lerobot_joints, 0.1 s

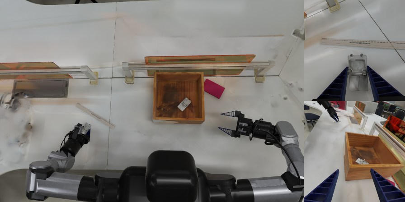R joints -20 -91 51 -81 2 -69 -53, 312 -302 233, 25 91 -34, 96 -17 24, 71. L joints -18 93 -83 -92 -98 30 -84, 290 488 65, 70 -15 -70, -33 -94 -12, 45. Camera 139 -10 1406, 24 6 -97, 1 -100 -6
{"right_j1.pos": -19.6, "right_j2.pos": -91.0, "right_j3.pos": 51.1, "right_j4.pos": -80.6, "right_j5.pos": 2.5, "right_j6.pos": -68.8, "right_j7.pos": -53.3, "right_grip.pos": 69, "left_j1.pos": -17.9, "left_j2.pos": 93.5, "left_j3.pos": -83.3, "left_j4.pos": -92.3, "left_j5.pos": -97.9, "left_j6.pos": 30.2, "left_j7.pos": -83.7, "left_grip.pos": 43}

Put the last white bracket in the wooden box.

{"right_j1.pos": -19.6, "right_j2.pos": -91.0, "right_j3.pos": 51.1, "right_j4.pos": -80.6, "right_j5.pos": 2.5, "right_j6.pos": -68.8, "right_j7.pos": -53.3, "right_grip.pos": 70, "left_j1.pos": -18.5, "left_j2.pos": 93.7, "left_j3.pos": -80.5, "left_j4.pos": -98.6, "left_j5.pos": -87.9, "left_j6.pos": 27.6, "left_j7.pos": -72.5, "left_grip.pos": 0}
